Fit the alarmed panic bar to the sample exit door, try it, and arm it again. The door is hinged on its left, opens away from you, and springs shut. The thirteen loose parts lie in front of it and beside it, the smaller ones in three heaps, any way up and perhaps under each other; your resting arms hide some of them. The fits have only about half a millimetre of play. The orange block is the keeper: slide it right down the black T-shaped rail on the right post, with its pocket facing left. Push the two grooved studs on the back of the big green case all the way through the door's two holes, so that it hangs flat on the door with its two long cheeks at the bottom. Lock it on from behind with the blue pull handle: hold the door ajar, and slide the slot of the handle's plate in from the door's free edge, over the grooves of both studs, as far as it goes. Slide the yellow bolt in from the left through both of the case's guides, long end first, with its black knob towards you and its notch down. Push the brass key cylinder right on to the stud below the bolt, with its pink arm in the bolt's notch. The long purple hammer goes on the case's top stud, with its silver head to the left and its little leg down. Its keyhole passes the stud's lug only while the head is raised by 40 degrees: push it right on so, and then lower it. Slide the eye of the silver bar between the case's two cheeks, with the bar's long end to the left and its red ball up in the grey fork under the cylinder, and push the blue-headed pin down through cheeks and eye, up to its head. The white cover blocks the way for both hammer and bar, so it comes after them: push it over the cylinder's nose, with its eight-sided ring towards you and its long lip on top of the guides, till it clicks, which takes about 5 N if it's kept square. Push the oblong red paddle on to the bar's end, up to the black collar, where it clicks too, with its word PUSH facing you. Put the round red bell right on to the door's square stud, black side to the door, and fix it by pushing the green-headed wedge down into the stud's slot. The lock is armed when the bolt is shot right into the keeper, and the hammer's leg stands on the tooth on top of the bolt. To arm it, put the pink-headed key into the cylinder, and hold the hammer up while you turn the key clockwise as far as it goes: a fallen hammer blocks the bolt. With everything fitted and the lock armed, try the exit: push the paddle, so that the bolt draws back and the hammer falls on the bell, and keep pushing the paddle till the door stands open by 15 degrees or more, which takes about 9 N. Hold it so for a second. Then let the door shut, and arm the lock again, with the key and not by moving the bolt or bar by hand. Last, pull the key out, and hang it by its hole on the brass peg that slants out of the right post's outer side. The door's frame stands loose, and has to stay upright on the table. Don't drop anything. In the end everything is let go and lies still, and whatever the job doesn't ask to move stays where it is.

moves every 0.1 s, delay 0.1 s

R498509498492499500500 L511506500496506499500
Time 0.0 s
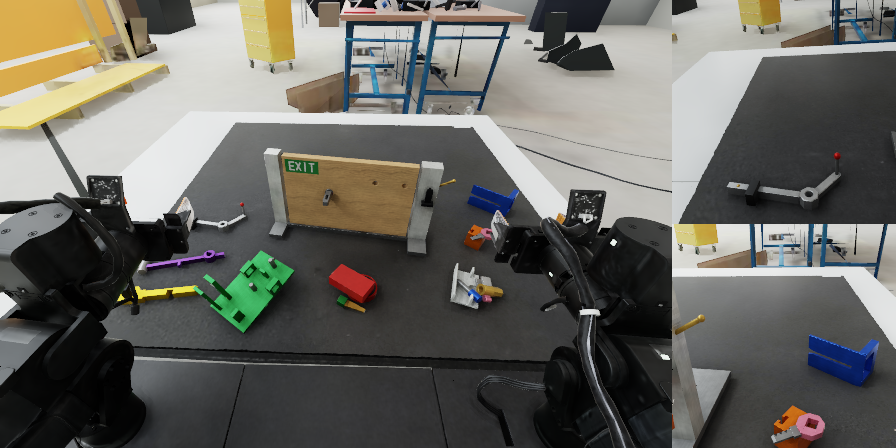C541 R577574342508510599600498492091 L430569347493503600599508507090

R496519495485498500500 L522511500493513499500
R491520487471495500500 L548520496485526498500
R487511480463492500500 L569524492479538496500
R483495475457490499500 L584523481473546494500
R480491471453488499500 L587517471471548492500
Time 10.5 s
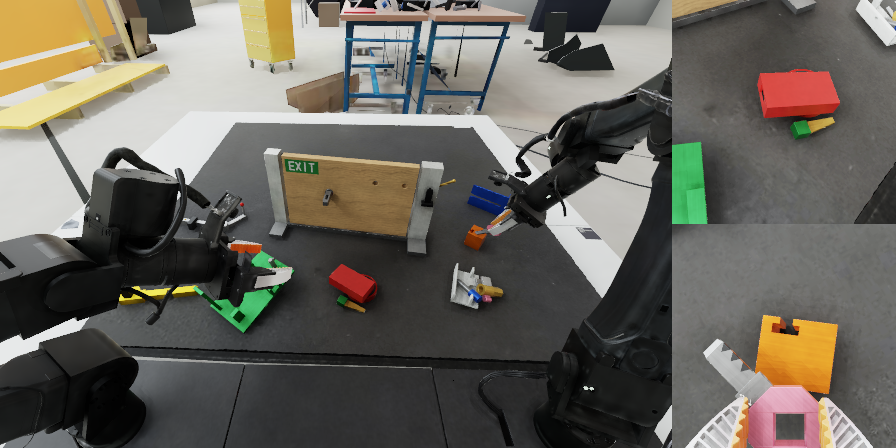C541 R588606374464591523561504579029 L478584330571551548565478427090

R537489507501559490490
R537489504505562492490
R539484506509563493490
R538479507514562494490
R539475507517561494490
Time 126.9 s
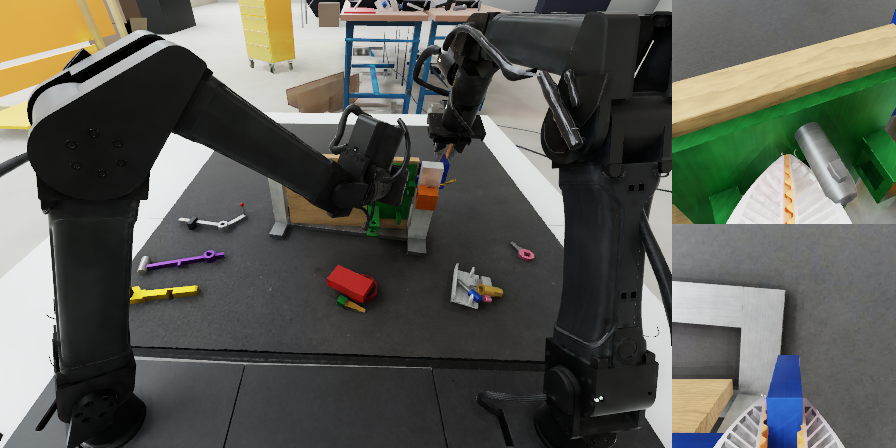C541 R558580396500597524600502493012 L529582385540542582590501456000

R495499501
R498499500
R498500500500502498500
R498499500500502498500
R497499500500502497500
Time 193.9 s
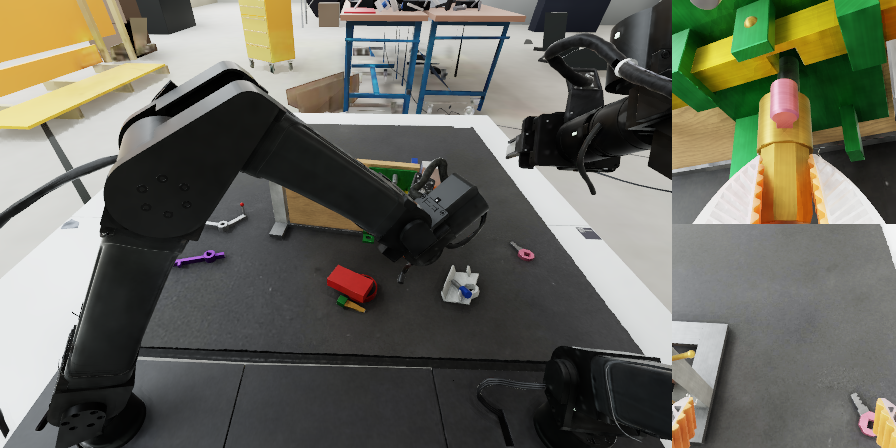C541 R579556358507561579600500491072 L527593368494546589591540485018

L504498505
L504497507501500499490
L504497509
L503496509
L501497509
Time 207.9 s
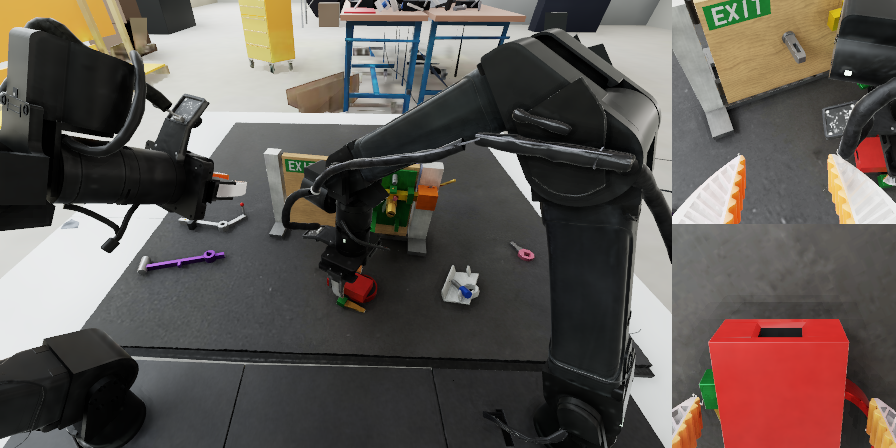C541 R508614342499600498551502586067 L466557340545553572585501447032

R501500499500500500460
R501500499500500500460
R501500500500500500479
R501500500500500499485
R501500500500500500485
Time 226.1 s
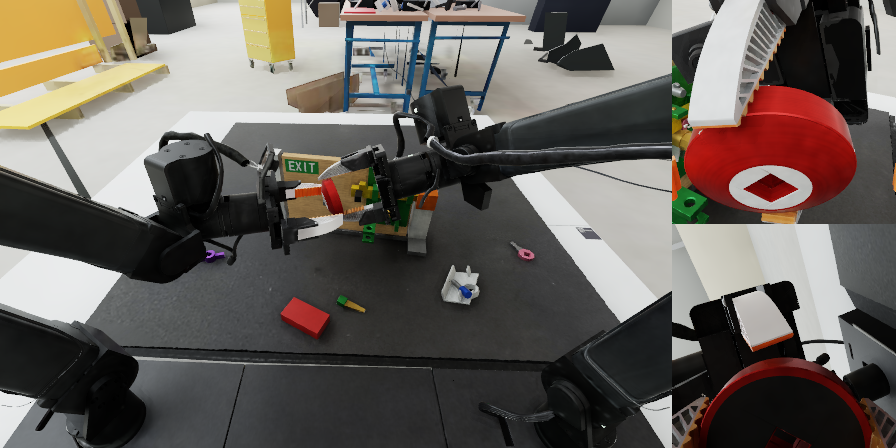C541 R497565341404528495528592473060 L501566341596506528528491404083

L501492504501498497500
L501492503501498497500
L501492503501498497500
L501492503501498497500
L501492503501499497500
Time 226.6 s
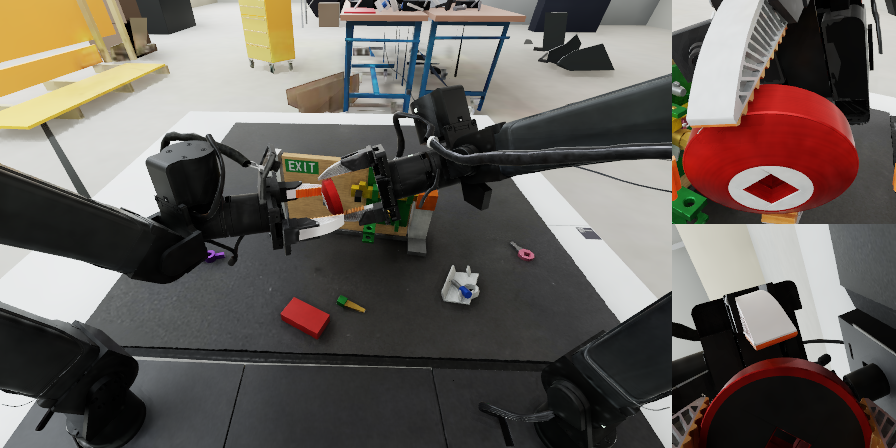C541 R497565341404528495528592473060 L501566341596506528529491405083

L500494502
L500497501
hold
hold
hold
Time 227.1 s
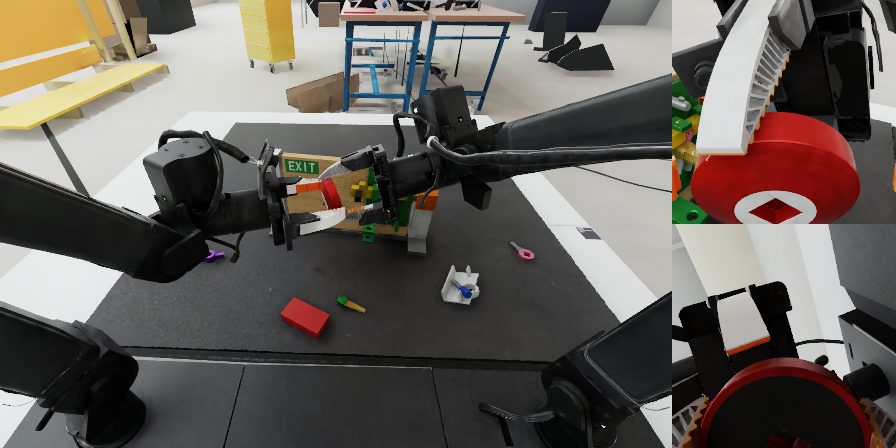C541 R497565341404528495528592473060 L502563341596503529529491405083

L500502500
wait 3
L500501500500500500460
L500501500500500500460
L500501500500500500479
L500501498500501500485
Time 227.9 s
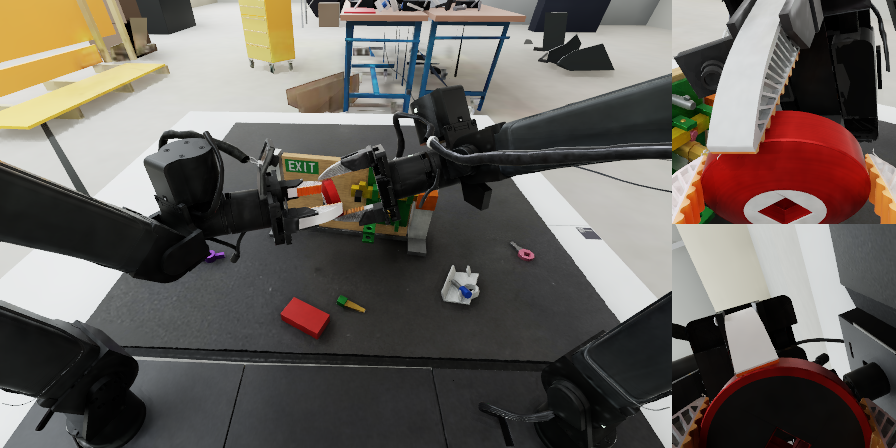C541 R497565341404528495528592473060 L502564342595503530530491405060

L500501498500501500485
L500501498500501500485
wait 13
R500500500500500500528
R500500500500500500528
R500500500500500500520
R501502499 L500497501
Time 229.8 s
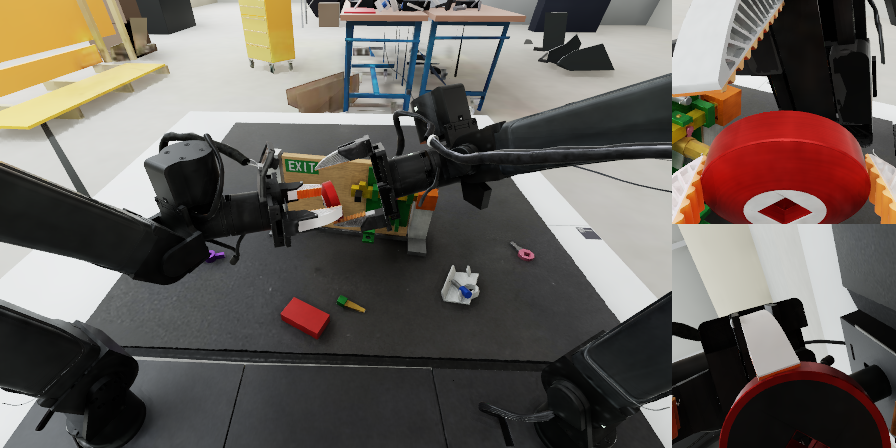C541 R497565342404528495528593474086 L501565341596504529530490405060

R501503498 L500497501
R501503498 L500497501
R501503498 L500497501
R501503498 L500497502
R501503498 L500497502
R501503498 L500497501
R501503498 L500497502
R501503498 L500497502
R501503498 L500497501
R501503498 L500497501
R501503498 L500497501
R501502499 L500497501
R500502499 L500497501
L500497501
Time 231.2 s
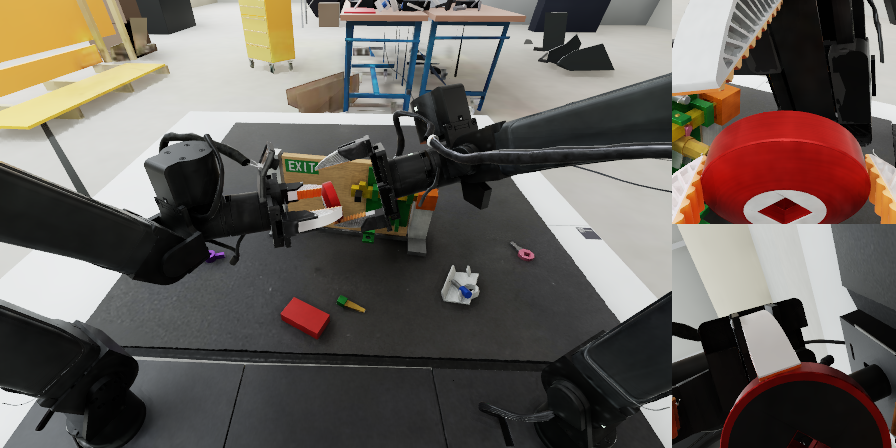C541 R497565341404528495528592474086 L502565341596504529529490405060

L501497501
L500497501
R504500499 L501497500
R508498499 L501498500
R520498493497498499500 L501498500
R529497486495495499500
R534490488499496500500
R532481493504496501500
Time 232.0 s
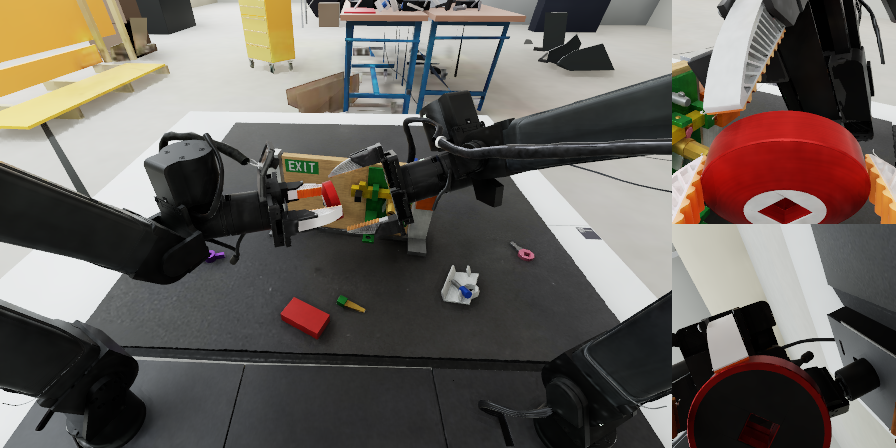C541 R503568341405531495531589467086 L502564341596503529529491405060

R525480502515499497500
R519485508523500493500
R516493511534502483500
R518498517543503475500
R523497520549504469500
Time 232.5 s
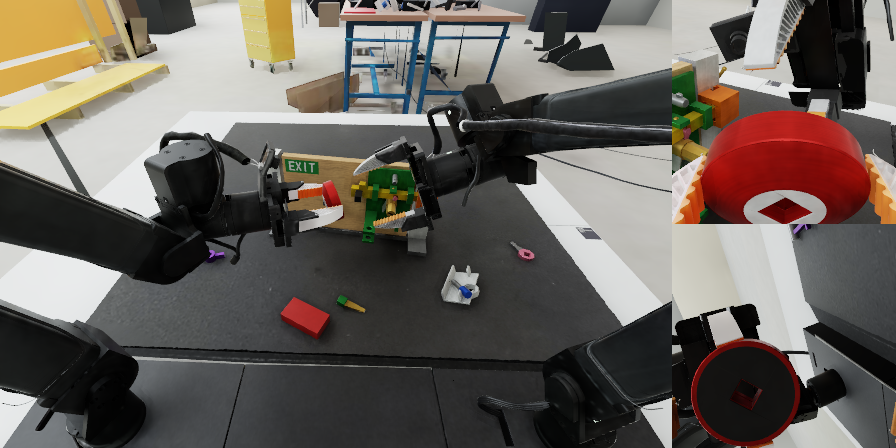C541 R513567343409541502540590481086 L502564341596503529529491405060

R527495522551503466500
R531491520550502463500
R535490520548502461500
R541486518546502459500
R544483517544503457500
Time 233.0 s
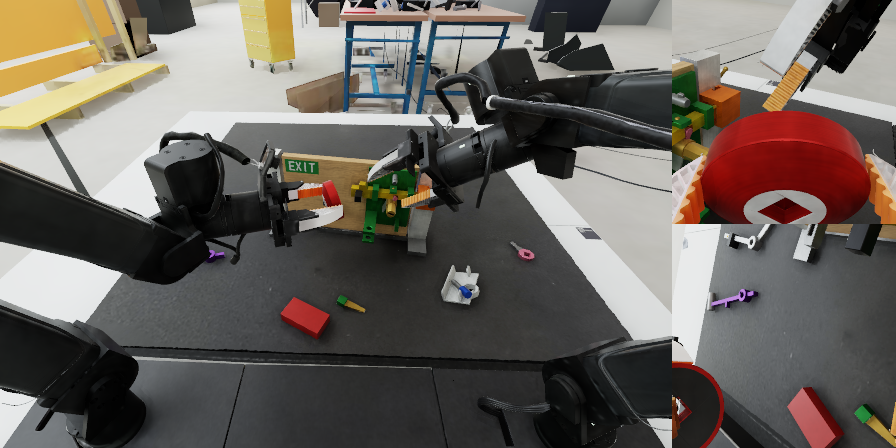C541 R522567349431563535572565525086 L502564341596503529529491405060

R545480513539503459500
R544478510535503461500
R538480506528503468500
R531481503523503474500
R520486501516502483500
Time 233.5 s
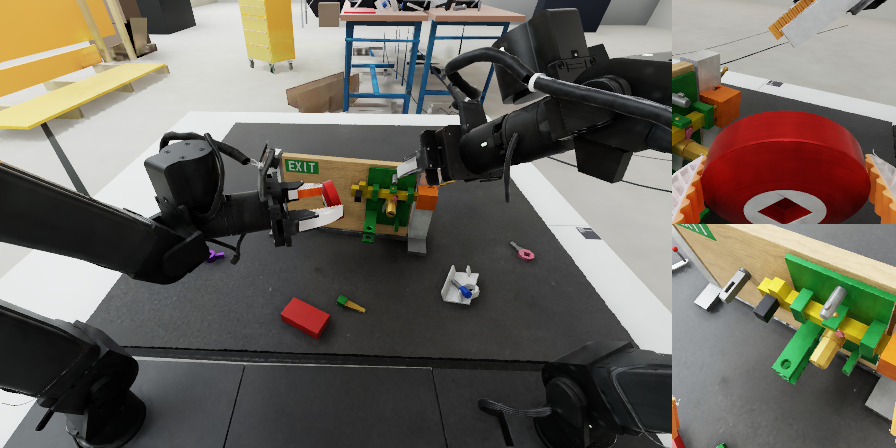C541 R536559352461564566590512542086 L502564341596503529529491405060

R511490500510501490500 L499499500
R506494500506501494500 L499498504499497499490
R504495500505500496500 L498498507498495499490
R503495500504500497500 L497501521491486496490
R503494500504500498500 L496504532485478492490
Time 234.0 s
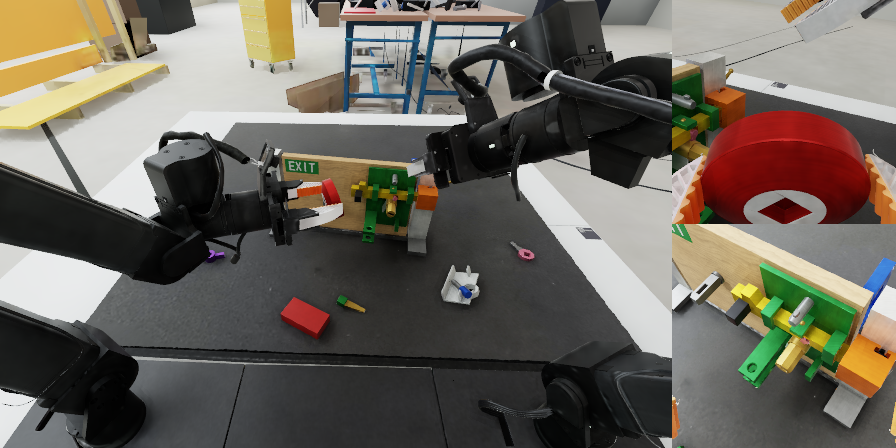C541 R538558352465563569591503542086 L501564342595503532532490406060

R503494500504501498500 L493515545475466487490
R503494501504501499500 L489527555468458483490
R502494501504501499500 L482537554465453479490
R501496501503500499500 L475539551467450476490
R500497501 L471538540472450475490
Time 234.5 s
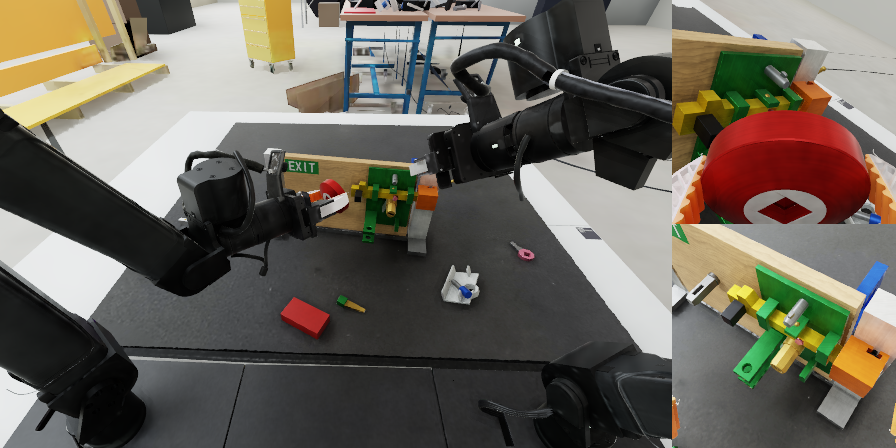C541 R539557351467562571591501542086 L500575358572510568565455438060

R499498502 L469537532477452475490
R499498502 L473533521483460479490
R499498501 L476532513487467483490
R499498502 L484525511491478489490
R499497502 L492521512493487494490
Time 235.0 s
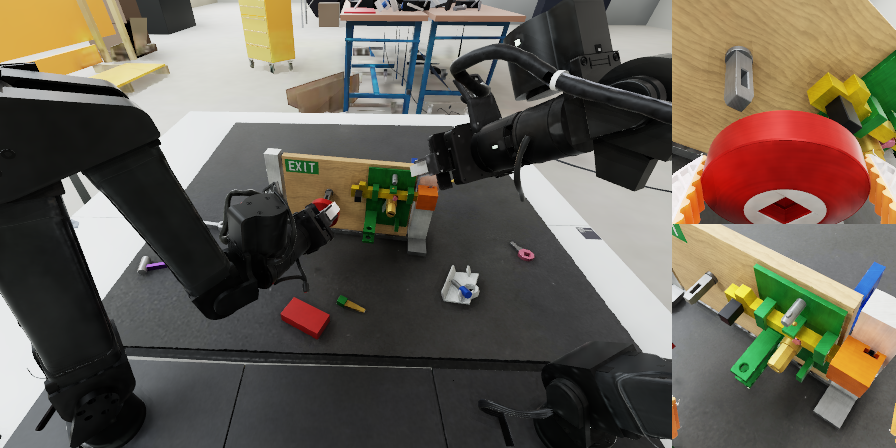C541 R540557351467562571591500542086 L495588364542517589572434479060

R499497501 L497514517496494497490
R499498501 L499512520497497500490
L497513517497498501490
L495513514497498501490
L496516506496500502490
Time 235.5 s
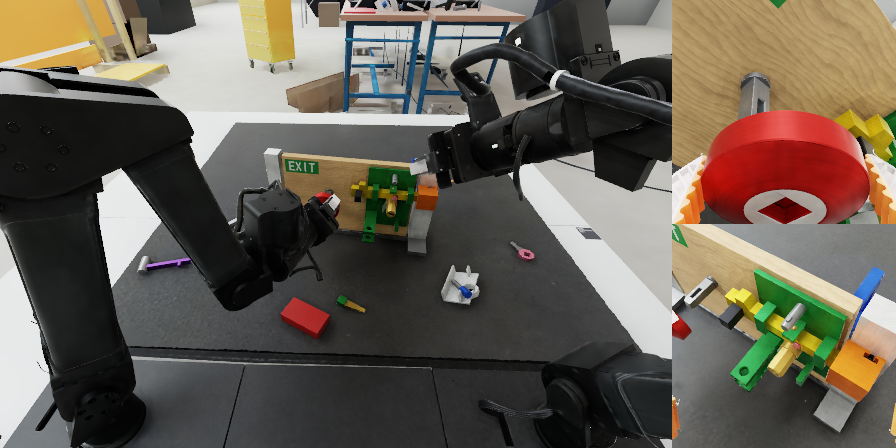C541 R539556352467561572591500542086 L495588371535515593569429486060

L497518503496500503490
L498518501496501503490
L498517501496501503490
L498516501496501503490
L497516501496501503490
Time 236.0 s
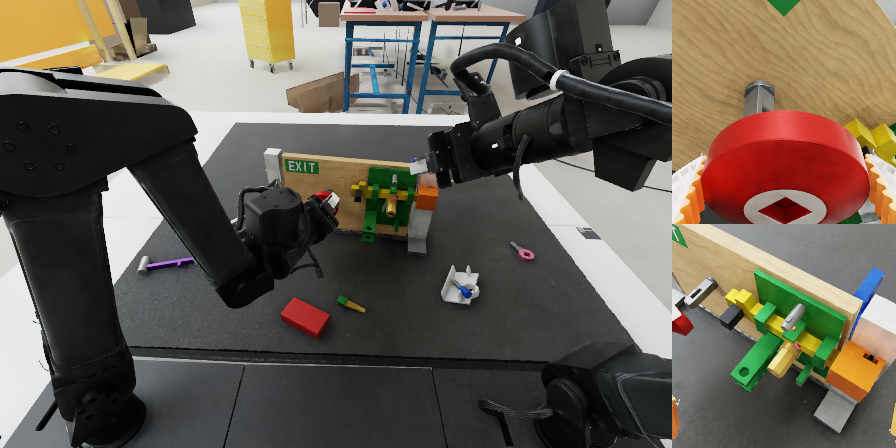C541 R539556352467561572591500542086 L495588371534515593569429486060

L498515500496501502490
L500510499497501502490
L501507498
L500505499
L500504499
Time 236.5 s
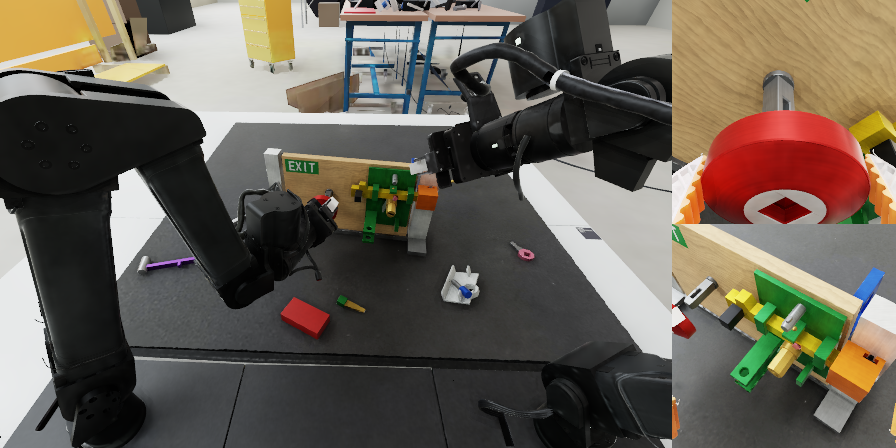C541 R539556352467561572591500542086 L494591372534518592570430487060

L499504499
L499503499
hold
hold
hold
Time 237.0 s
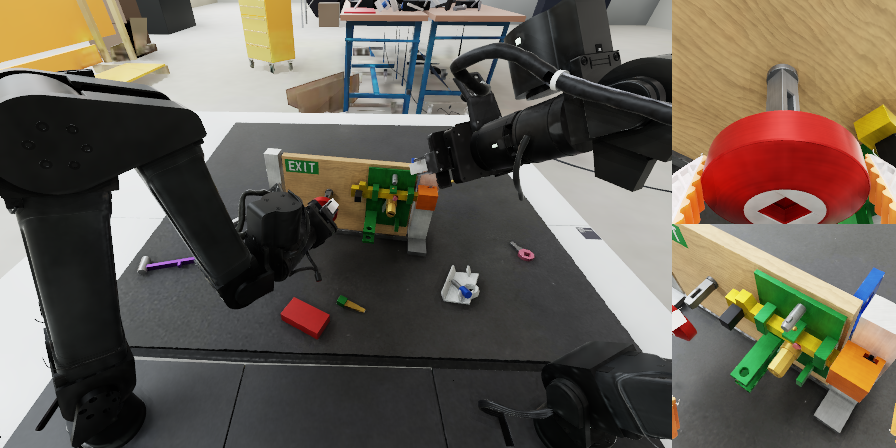C541 R539556352467561572591500542086 L494592372534519592571431488060

hold
L499501500
L499501501
L500501503499499499490
L500500505
L501499506
L502497507
L503496507
L503496507
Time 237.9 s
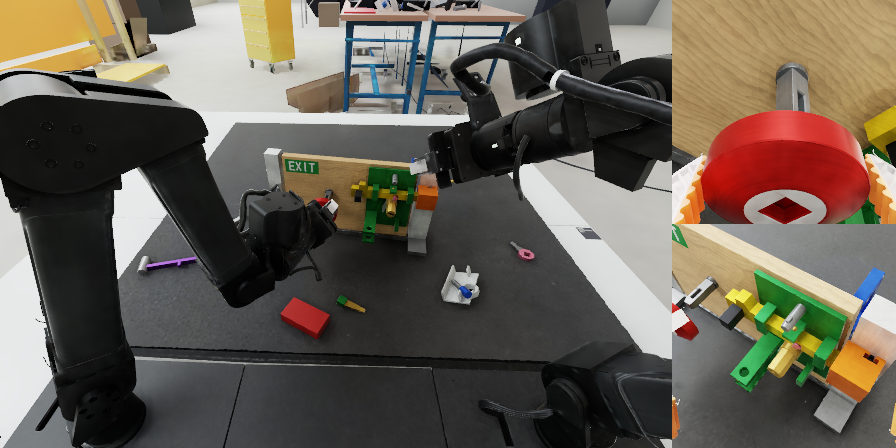C541 R539556352467561572591500542086 L494593373534521592571430490060

L502497506
L502497506
L502497504
L502496504
L502496503
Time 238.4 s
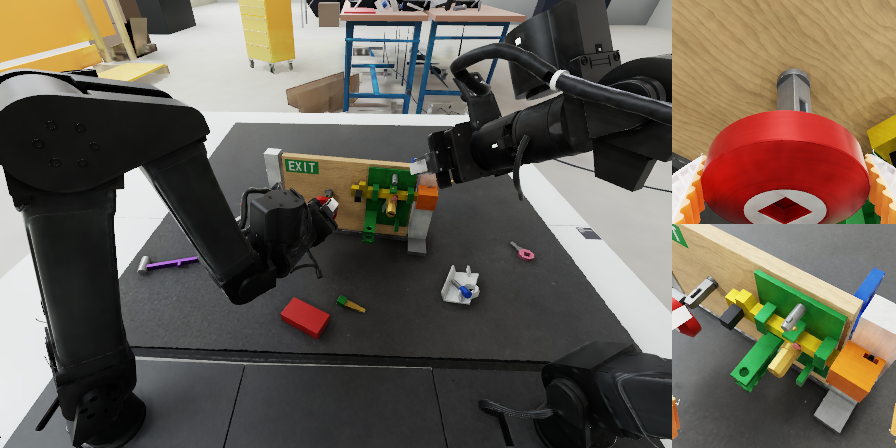C541 R539556352467561572591500542086 L494593374533521592571430490060

L502496503
L502496503
L501497502
hold
hold
hold
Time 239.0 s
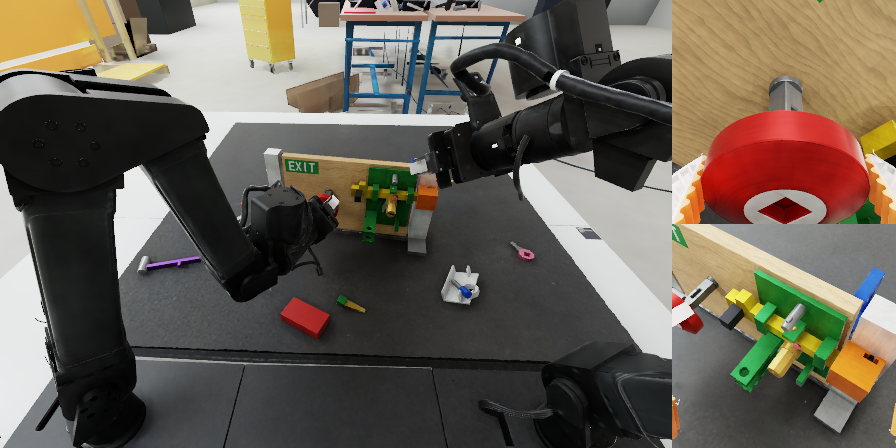C541 R539556352467561572591500542086 L495592374534520592570430489060

L501500500
hold
L501500502
L501501503
L501501504
L500501504
L500501504
L501501504
L501501505
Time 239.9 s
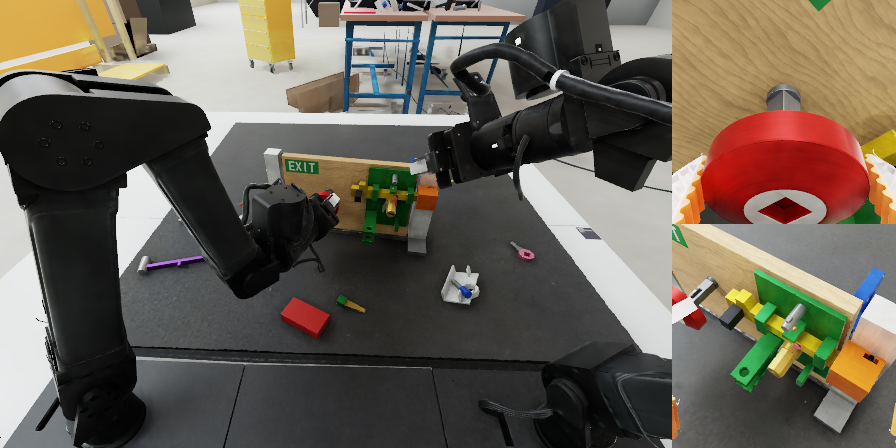C541 R539556352467561572591500542086 L495592376534519592570429489060

L501500506
L500499506501500500490
L500499505
L500498504
L500498502
